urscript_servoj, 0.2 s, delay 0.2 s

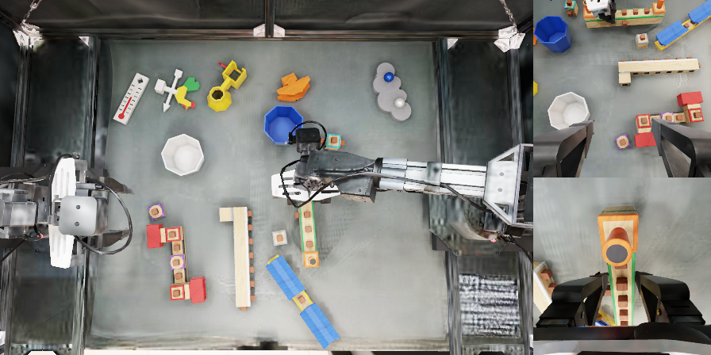R joints -10 15 15 11 62 73, 23 -82 65, -18 -2 -98, 3 -100 1, 32. L joints -5 -48 39 4 64 -7, -6 236 268, 0 -57 -82, -100 0 0, 55. Camera -8 10 864, 10 -1 -100, 1 -100 1
servoj([-0.1708, 0.2650, 0.2546, 0.1871, 1.0797, 1.2748]) # right
rq_move(123) # right
servoj([-0.0925, -0.8313, 0.6773, 0.0748, 1.1098, -0.1166]) # left
rq_move(25) # left

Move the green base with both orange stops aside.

servoj([-0.1931, 0.3089, 0.2545, 0.1921, 1.0215, 1.2517]) # right
rq_move(181) # right
rq_move(23) # left
